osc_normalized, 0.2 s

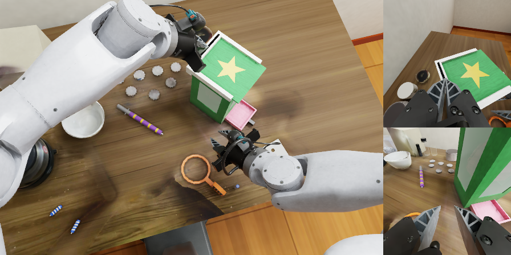R 315 -186 75, 69 30 -66, 39 -92 0, 27. L 496 -191 226, 18 -65 -74, -97 -26 -1, 0. Camera 142 -34 870, 26 -11 -96, -27 -96 4

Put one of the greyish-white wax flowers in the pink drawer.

[0.087, 0.137, 0.010, -0.014, 0.002, -0.103, 0.14, 0.000, 0.000, 0.000, 0.000, 0.000, 0.000, 1.00]
